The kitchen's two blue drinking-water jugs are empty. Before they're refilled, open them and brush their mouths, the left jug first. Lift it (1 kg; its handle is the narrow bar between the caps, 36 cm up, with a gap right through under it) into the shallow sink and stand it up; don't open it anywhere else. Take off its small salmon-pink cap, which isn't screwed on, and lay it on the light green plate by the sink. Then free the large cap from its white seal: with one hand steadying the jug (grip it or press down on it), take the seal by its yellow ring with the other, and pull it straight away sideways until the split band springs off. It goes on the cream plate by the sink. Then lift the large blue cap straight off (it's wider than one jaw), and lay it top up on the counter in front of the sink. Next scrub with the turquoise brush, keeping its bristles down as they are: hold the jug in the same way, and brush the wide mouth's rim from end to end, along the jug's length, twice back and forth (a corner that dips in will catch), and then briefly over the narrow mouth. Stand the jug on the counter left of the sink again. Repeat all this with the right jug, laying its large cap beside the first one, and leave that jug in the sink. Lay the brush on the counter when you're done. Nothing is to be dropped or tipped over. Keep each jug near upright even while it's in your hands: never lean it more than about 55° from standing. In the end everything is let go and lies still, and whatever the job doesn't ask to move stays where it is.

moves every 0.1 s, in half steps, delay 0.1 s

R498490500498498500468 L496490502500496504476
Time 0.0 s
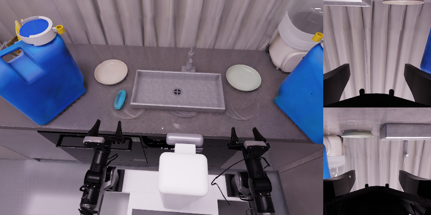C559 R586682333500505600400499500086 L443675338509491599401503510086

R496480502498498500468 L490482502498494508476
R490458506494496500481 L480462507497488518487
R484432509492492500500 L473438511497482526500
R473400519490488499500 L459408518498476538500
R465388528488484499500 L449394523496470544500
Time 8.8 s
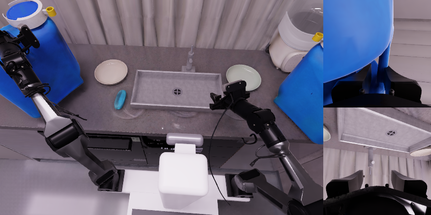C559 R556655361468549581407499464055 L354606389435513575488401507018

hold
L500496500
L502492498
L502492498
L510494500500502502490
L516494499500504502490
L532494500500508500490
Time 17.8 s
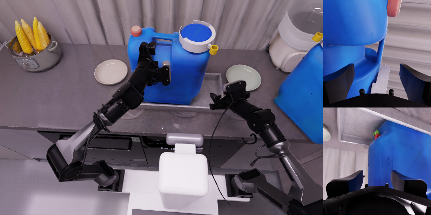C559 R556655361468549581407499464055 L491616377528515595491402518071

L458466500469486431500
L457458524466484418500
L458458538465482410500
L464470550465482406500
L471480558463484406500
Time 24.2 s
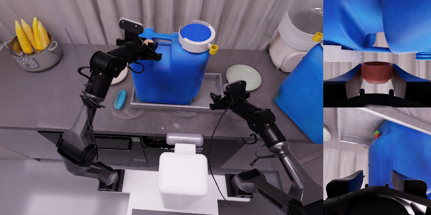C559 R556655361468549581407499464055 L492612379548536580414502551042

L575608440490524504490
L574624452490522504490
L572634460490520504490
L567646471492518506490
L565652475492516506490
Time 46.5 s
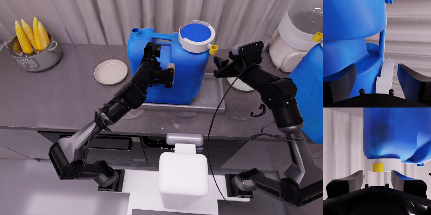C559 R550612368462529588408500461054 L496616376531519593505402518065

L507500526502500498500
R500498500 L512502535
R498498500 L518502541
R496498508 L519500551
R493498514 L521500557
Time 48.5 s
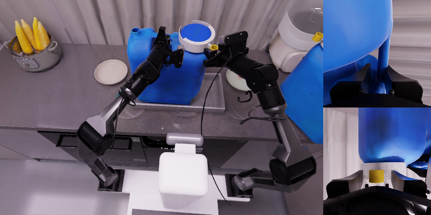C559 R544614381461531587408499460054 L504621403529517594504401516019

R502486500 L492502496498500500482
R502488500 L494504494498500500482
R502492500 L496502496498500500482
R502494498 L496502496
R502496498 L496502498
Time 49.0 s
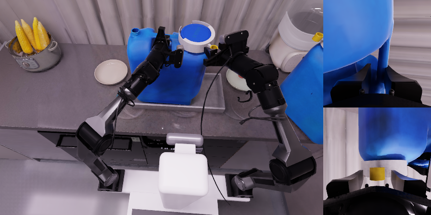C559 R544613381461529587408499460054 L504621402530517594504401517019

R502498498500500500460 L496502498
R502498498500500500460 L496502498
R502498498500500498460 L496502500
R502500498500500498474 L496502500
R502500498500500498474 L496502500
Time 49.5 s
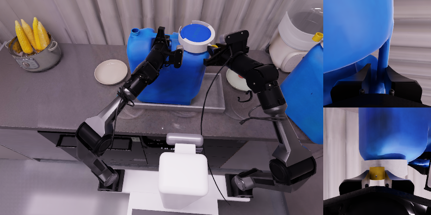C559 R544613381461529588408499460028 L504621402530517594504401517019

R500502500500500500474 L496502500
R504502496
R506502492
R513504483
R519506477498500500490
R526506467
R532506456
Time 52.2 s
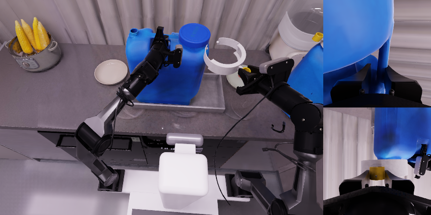C559 R564611352463527589408501461028 L503621402529518594504402517019

R497510510
R498504506
hold
hold
hold
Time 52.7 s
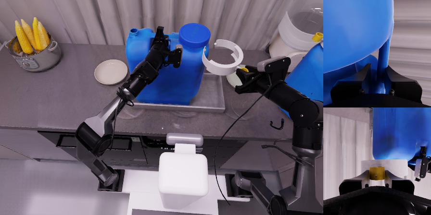C559 R564613354462530588408499460028 L503621402529518594504402517019

R501504490500504502490 L502500498500500500540
R505510484500506502490 L502500498500500500540
R511524471500510500490 L502498498500500500536
R514532463502514500490 L504490496502502496516
R516552455500514500490 L504490496
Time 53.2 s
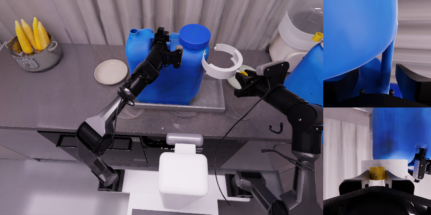C559 R564617351463532588407498462028 L503622403528519594506402519060

R516568453500514500490 L502490496
R512592455498510498490 L501492488
R510608459498506496490 L499492480
R501624472496500494490 L494490462
R489632481496494490490 L489488448500502498500
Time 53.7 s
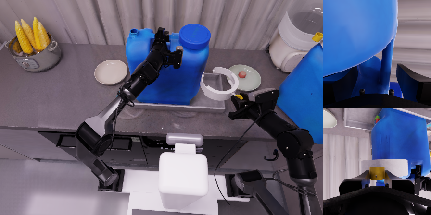C559 R564639339466538586406495465028 L503622401528519594506402519061

R476634495497490488490 L483482431
R468632504501486486490 L476472417
R457618516507484488490 L471470403500500494483
R447602521515480489490 L467474398498500492483
R431576521524474495490 L473494399487504485491
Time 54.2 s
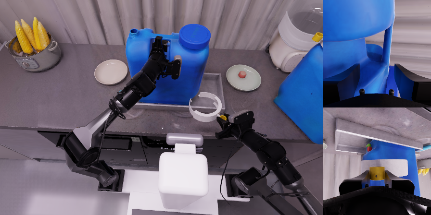C559 R557666337459544580410497456028 L501620386530521593505402520050

R417562520526468499490 L477510407479506479500
R410542508524462503490 L496540416465510474500
R406528497522458507490 L512564421452514470500
R417514490518462509490 L534592424436518465500
R427504488515464511490 L548608425426520462500
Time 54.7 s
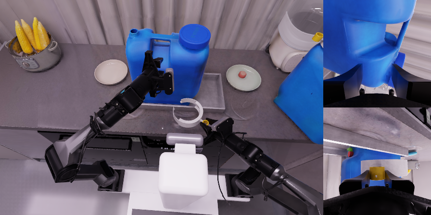C559 R542680339443536574420500440028 L499625367540534585492409540045

R445498487510470509490 L560622425416520464500
R459494486508476508490 L566630425412520466500
R475494489506484504490 L564630421411520474500
R488496493506490500490 L566632419411520478500
R494498496504494498490 L560618423417520484500
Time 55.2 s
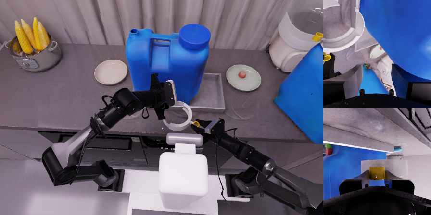C559 R533681338431530566430497429028 L510651349560565546484453587045

R496500496504496498490 L554604427423520486500
R498500496504496498490 L545580436437518489500
R498498496504496498490 L537566444445516491500
R498498496 L528548457458512492500
L522538463466510494500
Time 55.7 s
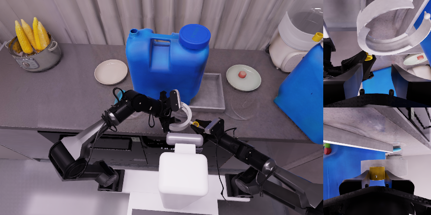C559 R533681338431530566431498428028 L516666338565574515492487599045

L517522473476508495500
L515514479480506495500
L513508483484504495500
L513506485486502495500
L511506485486502495500
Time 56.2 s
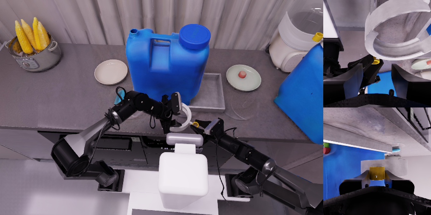C559 R533681337430530565432499427028 L517669336566575508495494600045

L511504485486502495500
L509504488488502495500
L507502490490500497500
L504502494494500498500
L502500496
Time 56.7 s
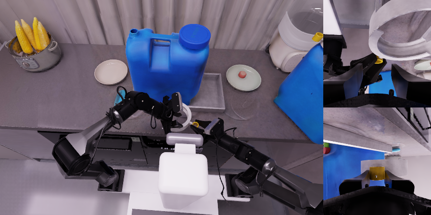C559 R533681337430530565432499427028 L518670335567574504495499600045

hold
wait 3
L500506498
L500510498
L500520498
L500524500
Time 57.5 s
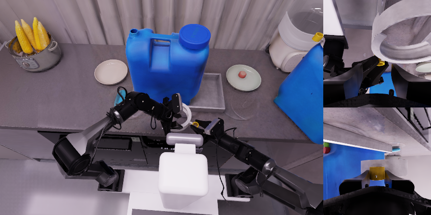C559 R533681337430530565432499427028 L518671334567574502495501600045

L502530504
L502532504
L502532506
L502530506
L504524506
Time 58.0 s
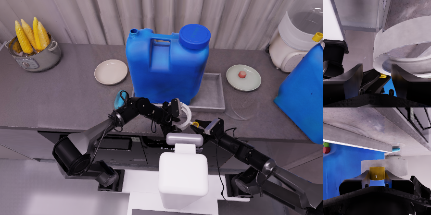C559 R533681337430530565432499427028 L517679333566575502495502600045

L504518506
L504512506
L502508506
L502504504
L502502504
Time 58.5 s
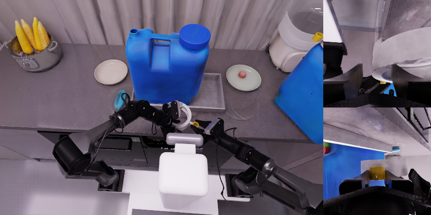C559 R533681337430530565432499427028 L518682334567574503495501600045

L502502504
L502500504
L502500504502500500460
L502500502502500500460
L500500502502500500469
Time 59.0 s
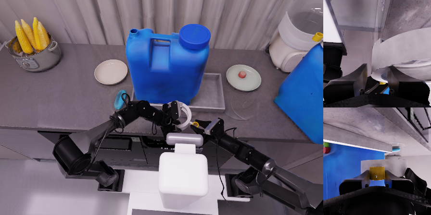C559 R533681337430530565432500427028 L518682334567574503496500600017

L500498502500498500484
L500498504500496500485
L500498504500496500485
L500498504
L500498504
L500498504
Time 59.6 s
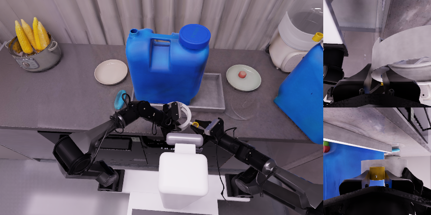C559 R533681337430529565432501426028 L518683333567574502496500600016

L500498504
L500498504
L500498504
L500498504
L500498504
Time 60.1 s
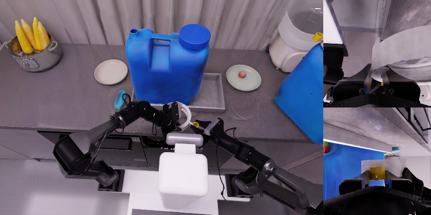C559 R533681337430530565432500427028 L518683333567574503496500600016

L500498504
L500498502
L502498502
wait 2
L500498502
R500500502500500500527
R500500502500500500527
R500500500500500500522
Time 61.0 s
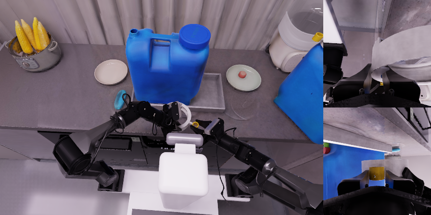C559 R533681337430530565431497428040 L518682334567574504494500600016

R498500498508496494505 L498502490500506502490
R498500498510494492500 L497502488498508502490
R498500498508496492500 L497502488498506502490
R498500498506496494500 L497502488498506502490
R498498496504496496500 L498502492
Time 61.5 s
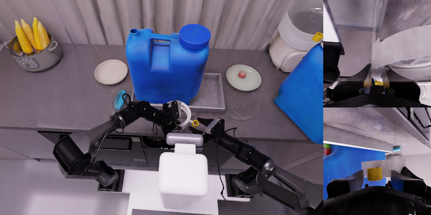C559 R533681338431529566431497428053 L518682335567574505493500600016

R498496496 L500500496
R498486496
R500478494
R506468498 L490498502498496500490
R510464501 L480496505494490502490
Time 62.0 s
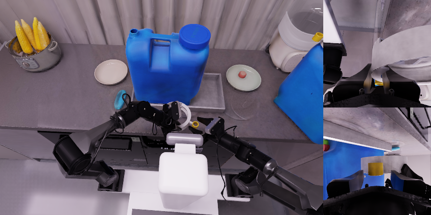C559 R532677337429529564433499426053 L518683334567574504494500600016

R517448517502510502460 L459494514490480504490
R524436535506520504460 L439492519486470507490
R533412560510532509460 L415492530482458509490
R546396580515542511479 L398496535481448511490
R559380595515550513500 L376498544477434513490
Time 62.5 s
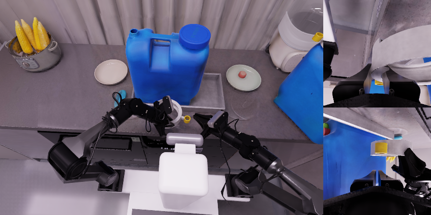C559 R533661342432520570428500430000 L506680339563577512474507596016

R569376607513556513500 L360500551475424515490
R579372606511558513500 L351498560477416515490
R585370600507556512500 L347496568481414515490
R586374588504552508500 L352488579489416513490
R582382578500544504500 L354480591497420512490
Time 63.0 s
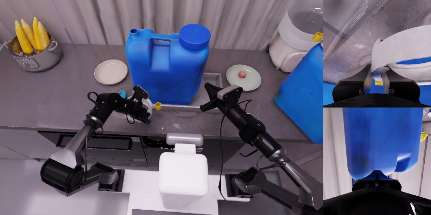C559 R542635360453506588412499453000 L480678350546584528430514570016

R566394569496534502500 L361478603503428514490
R551400566498524498500 L365478613505434514490
R535414566500516498500 L372484625507442514490
R525424569502510496500 L376486632511450513490
R517442563502504496500 L385488644515458515490
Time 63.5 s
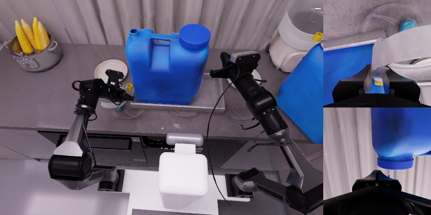C559 R553613378473506596404496473000 L451672373520587546404508528016

R513454557 L389488652519462517490
R510466542 L400490659521468517490
R509472528506500498500 L406492663523472515490
R508476510506502500500 L422498666525476513490
R508476498506502500500 L432500668527478513490
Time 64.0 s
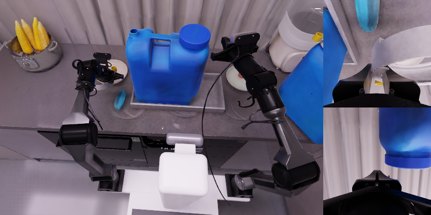C559 R554610388473510596404498473000 L435674400506585553400501510016

R507474490508502502500 L454508660529478511490
R507472486508500502500 L468510656528480509490
R507474486508500502500 L487508635528482505490
R507474486508502502500 L502500620526484503490
R507476486508502502500 L513488595526486503490
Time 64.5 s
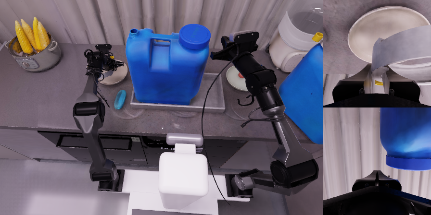C559 R554610389473510596404499473000 L429687429498581558400500497016

R505476488508500504500 L516478579526488503490
R501480490506500502500 L513464557524492505490
R500490496 L508452546524494505490
R500496498 L501440530524496507490
L495430520522496507490
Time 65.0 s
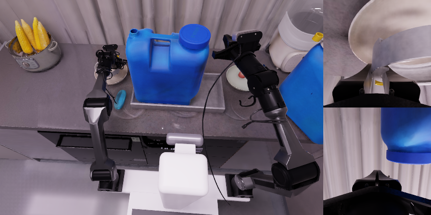C559 R555607388474507596404499474000 L434696440497581559401503490016

L493426516522498509490
L491426516522500509490
L491428512522500509490
L493428512520500509490
L493434510518500509490
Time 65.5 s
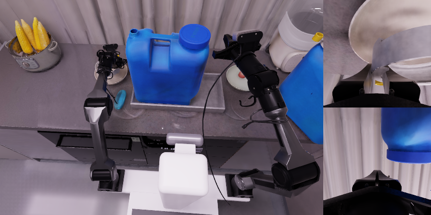C559 R555607388474507596403499474000 L434695442496579561401503489016

L496450506514500505490
L498468504510500503490
L498486502
hold
L500510498
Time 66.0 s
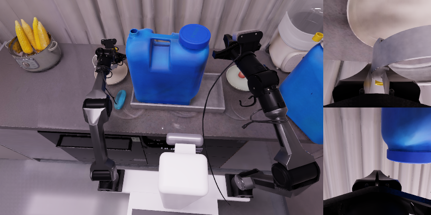C559 R555607388474507596403499474000 L433686443493573568401500490016

L502510498
L500508500
L500504500
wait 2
L500508502
L498516502
L500528506
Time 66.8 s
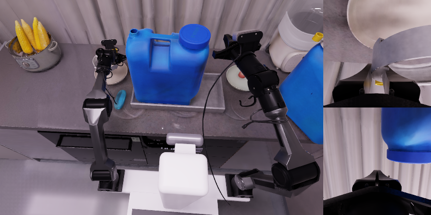C559 R555607388474507596403499474000 L433688443493574567401500490016

L500538510
L501546514
L501556514
L501558514
L503554512
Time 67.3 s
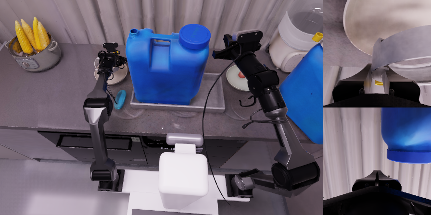C559 R555607388474507596403499474000 L433694445493573567401500490016

L502540508
L500530506
L500520504
L500514502
L500510502
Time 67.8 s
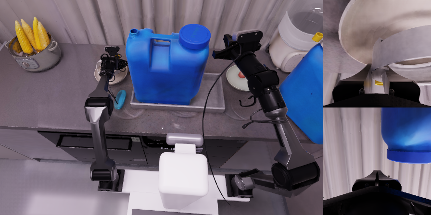C559 R555607388474507596403499474000 L433701446493574567401500490016

L500508500
L500508500498500500525
L500506500498500498525
L500506500498500500519
L500506500
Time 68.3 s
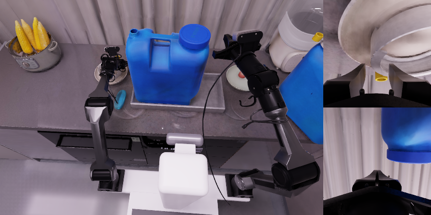C559 R555607388474507596403499474000 L433701446493574567401500490038

hold
hold
hold
L500492500
L500488498
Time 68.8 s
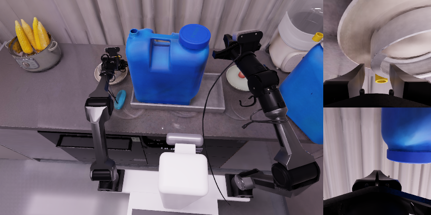C559 R555607388474507596403499474000 L433702446493574567401500490039

L500474494
L501464490
L501438484500500500500
L501414480
L497388474506498498461
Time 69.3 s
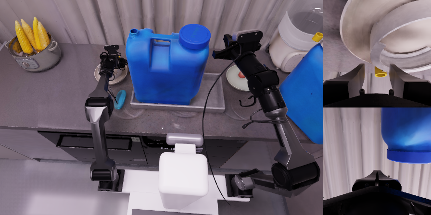C559 R555607388474507596403499474000 L433695445493574567401500489039

L494374468508498498461
L488364461512496495475
L484360457514494495495
L480350453520492495500
L478344451526492493500
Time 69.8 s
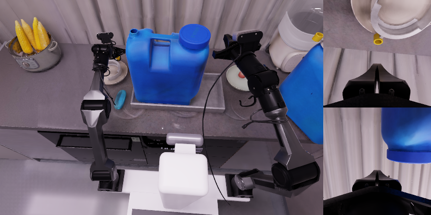C559 R555607388474507596403499474000 L432671440492569572401502487000

L487340447530494493500
L495340444534496492500
L517344441536502492500
L531348440536506492500
L555360443538512494500
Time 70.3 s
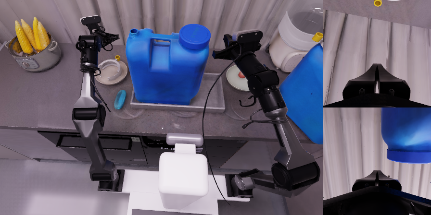C559 R555607388474507596403499474000 L431638429492552585401508486000

L573372446538516494500
L591384447538522494500
L604396449536526496500
L620414450534532498500
L630430451532534498500
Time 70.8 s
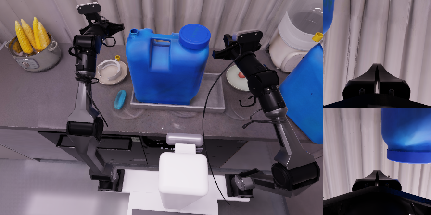C559 R555607388474507596403499474000 L447610415505529596401513501000

L642452455528538501500
L650468456524540503500
L656492460520540505500
L658510460518542505500
L654526462514540505500
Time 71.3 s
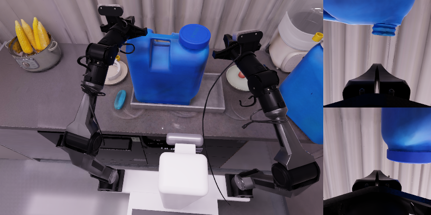C559 R555607388474507596403499474000 L476599401531512594405509530000

L648536465512538507500
L629538470508532506500
L609538475506526506500
L579534484504518504500
L560528493504512502500
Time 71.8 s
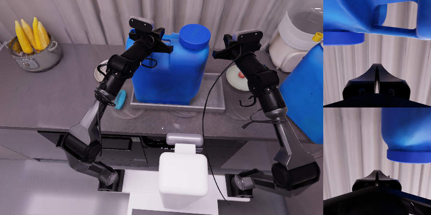C559 R555607388474507596403499474000 L503605390553509584415503553000

L536520504504506502500
L521514511
L513512515
L511512515
L513514515
L513514515
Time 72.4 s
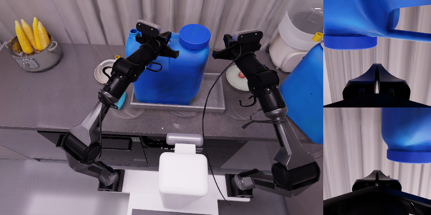C559 R555607388474507596403499474000 L506606389555508583417502555000

L511514515
L509514514
L509514512
L504510508
L502504502
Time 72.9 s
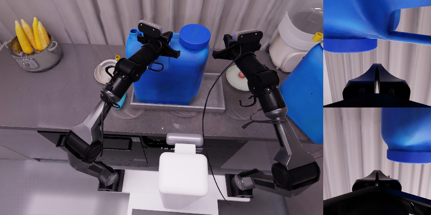C559 R555607388474507596403499474000 L507607391555508583417501555000

hold
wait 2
R490502504500496500500 L494500500
R480504507 L488502501
R477510519500494500500 L493508512
R478516533 L501508524500498498500
